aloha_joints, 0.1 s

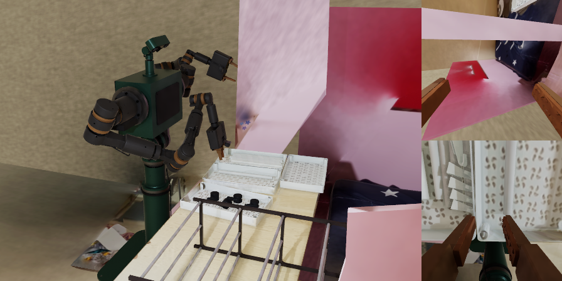R joints 151 -123 22 79 41 -119 -93, 328 42 76, 21 2 -98, 6 -100 -1, 24. L joints 16 -42 73 152 51 63 34, 254 497 373, 94 1 -35, -35 2 -94, 72. Camera 897 -1678 814, -32 88 -34, 94 34 0
[0.282, -0.739, 1.273, 2.658, 0.886, 1.101, 0.592, 1.00, 2.642, -2.145, 0.392, 1.386, 0.712, -2.085, -1.616, 0.34]

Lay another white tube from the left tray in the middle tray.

[0.282, -0.739, 1.273, 2.658, 0.886, 1.101, 0.592, 0.99, 2.661, -2.183, 0.378, 1.315, 0.728, -2.036, -1.616, 0.33]
